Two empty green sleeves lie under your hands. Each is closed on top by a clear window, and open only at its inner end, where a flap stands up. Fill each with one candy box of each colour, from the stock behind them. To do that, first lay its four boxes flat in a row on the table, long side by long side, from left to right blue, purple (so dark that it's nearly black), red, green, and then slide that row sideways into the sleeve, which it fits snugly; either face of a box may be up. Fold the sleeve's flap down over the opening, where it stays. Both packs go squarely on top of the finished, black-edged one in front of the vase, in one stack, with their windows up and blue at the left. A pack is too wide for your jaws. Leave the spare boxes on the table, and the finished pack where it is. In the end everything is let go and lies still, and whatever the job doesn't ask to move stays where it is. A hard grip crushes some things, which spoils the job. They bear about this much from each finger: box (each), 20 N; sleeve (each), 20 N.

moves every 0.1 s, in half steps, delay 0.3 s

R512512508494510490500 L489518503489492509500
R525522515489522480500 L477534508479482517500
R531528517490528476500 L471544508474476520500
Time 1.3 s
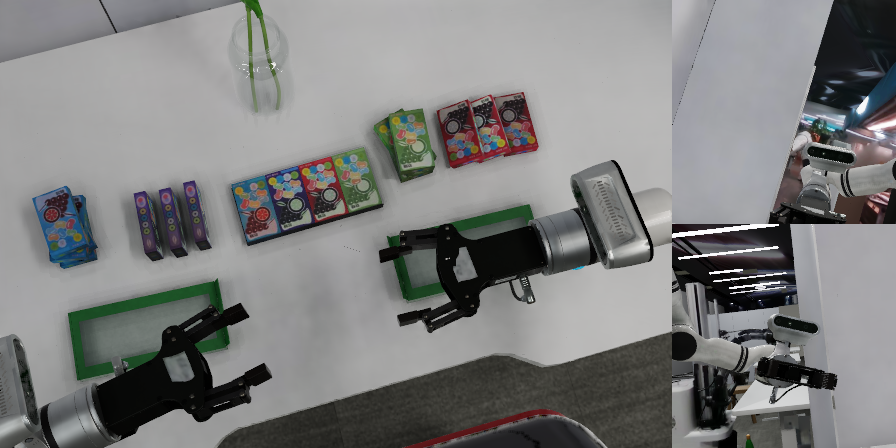C575 R514702291403504474475508596062e585676264 L482691276590491542537466414061e441676206

R531528517490526476500 L471544508473478522500
R531528517488526478500e517514438 L471542508475478522500
R532528517488528478500e524510438 L471540506475478522500e508492448
R536528519490528476500 L472542504474478520500e506490450
R534526518490526476500 L467542505473478522500
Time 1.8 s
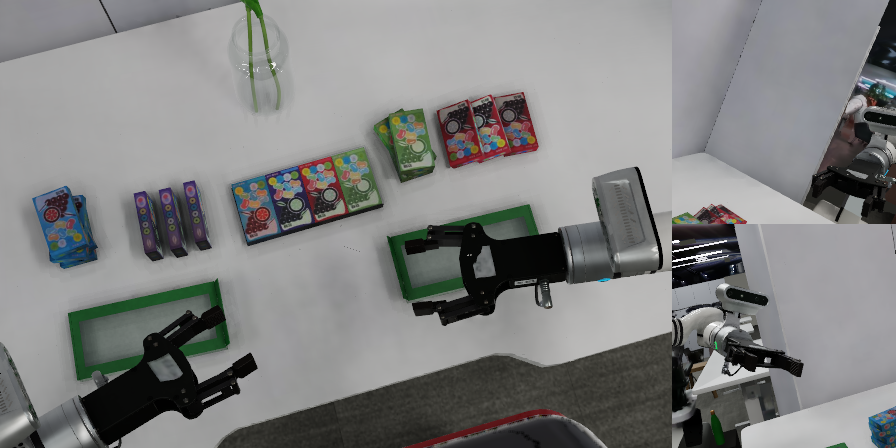C575 R521708295403522492497522598062e584680253 L475700278581517556557457430061e445676196

R532526513488526476500 L469540506473478522500
R532524513488526476500e510502449 L472536504475478522500
R530524513490526476500e518498451 L474536505475478522500
R537524517491528474500 L477534506475480522500
R537524515489528474500 L477532506475480522500e491492489
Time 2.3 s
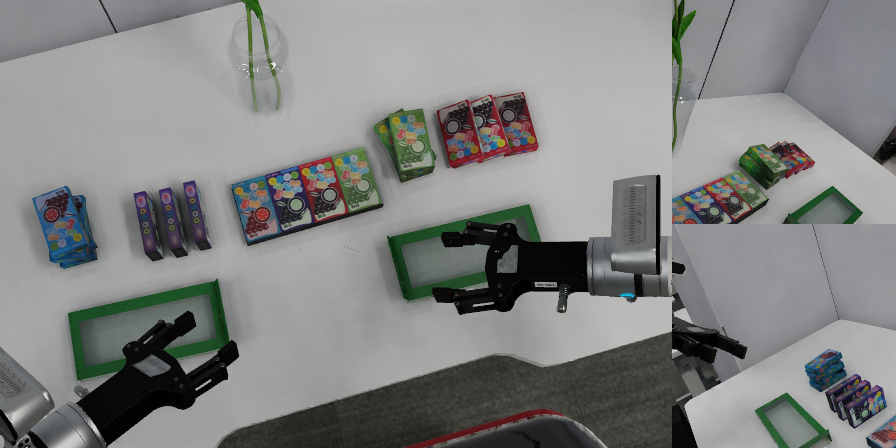C575 R528714299409541510523530593062e585681242 L469709280566542563575455452061e447675187

R530520513490526476500 L479532507475480522500e487494496
R528518512490524476500e510496472 L478532504475480524500
R530518513490526476500e510496478 L479528507475482524500
R534518514491526474500 L483526508476482525500
R532516511488526476500 L485524508476482525500
